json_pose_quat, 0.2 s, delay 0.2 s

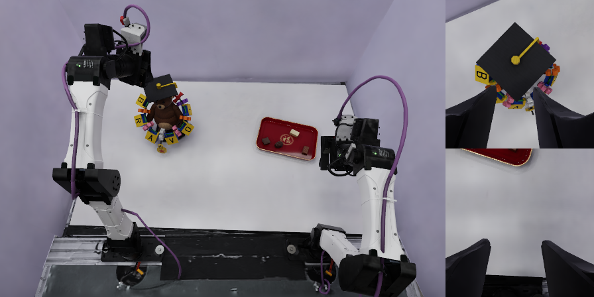R 227 -334 196, 57 0 -82, 1 -100 0, 54. L 442 245 360, 74 -34 -58, -43 -90 -1, 40. Camera -172 12 949, 52 0 -86, -1 -100 0
{"right": {"position": [0.227, -0.334, 0.196], "rotation": [0.001, 0.955, 0.004, 0.297], "gripper": 0.054}, "left": {"position": [0.442, 0.245, 0.360], "rotation": [0.096, 0.868, -0.196, 0.446], "gripper": 0.040}}

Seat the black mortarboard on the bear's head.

{"left": {"position": [0.445, 0.246, 0.351], "rotation": [0.095, 0.875, -0.192, 0.435]}}
